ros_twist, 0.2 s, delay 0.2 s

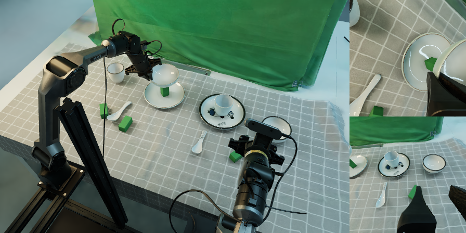R 232 -284 218, 81 4 -58, 1 -100 -6, 48. L 459 171 116, 30 -15 -94, 46 -84 28, 6. Camera -255 -230 875, 58 23 -78, 38 -92 0

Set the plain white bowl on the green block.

right_twist: {linear: {x: 0.000, y: 0.000, z: 0.000}, angular: {x: 0.00, y: 0.00, z: 0.00}}
right_gripper: {position: 0.049}
left_twist: {linear: {x: -0.002, y: 0.000, z: -0.002}, angular: {x: 0.00, y: 0.00, z: 0.00}}
left_gripper: {position: 0.000}
